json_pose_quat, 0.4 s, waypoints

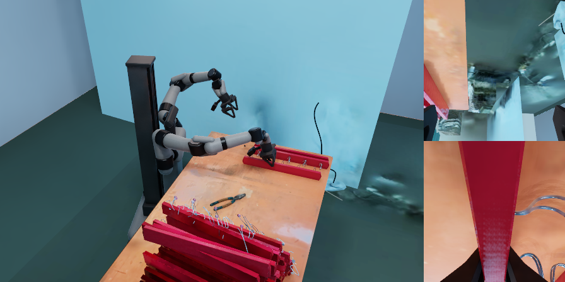R 599 -159 39, 36 -9 -93, 23 97 -1, 14. L 380 178 141, 58 -7 -81, 12 99 0, 89. Base. Camera 454 -1728 1239, -9 82 -56, 99 11 0
{"right": {"position": [0.599, -0.159, 0.039], "rotation": [0.188, 0.116, 0.975, -0.025], "gripper": 0.014}, "left": {"position": [0.380, 0.178, 0.141], "rotation": [0.305, 0.059, 0.950, -0.019], "gripper": 0.089}, "base": [0.000, 0.000, 0.000]}

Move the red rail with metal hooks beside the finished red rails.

{"right": {"position": [0.599, -0.161, 0.038], "rotation": [0.190, 0.116, 0.975, -0.023], "gripper": 0.000}}
